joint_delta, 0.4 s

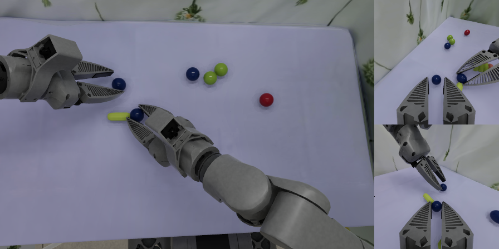R joints -37 -16 -52 -95 41 -50 -9, 594 184 27, 54 58 -62, 73 -68 0, 33. L joints -14 43 116 -46 -63 4 -55, 670 243 42, 26 -54 -80, -90 -44 1, 49. Camera 440 103 622, 21 -6 -98, -3 -100 5

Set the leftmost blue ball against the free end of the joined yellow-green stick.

R500500500500500500500493 L523472494542497487495501
